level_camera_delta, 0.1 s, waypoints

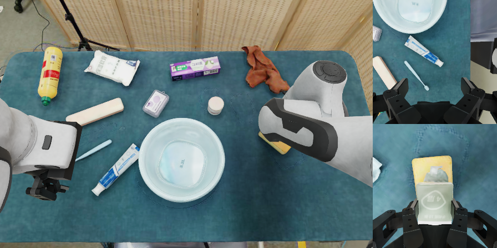R 303 778 297, 0 100 0, -75 0 -67, 47. L -254 531 113, 2 100 1, -6 1 -100, 85. Camera 852, 0 93 37, 100 0 0

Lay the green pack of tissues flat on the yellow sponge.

R516509485500490500460
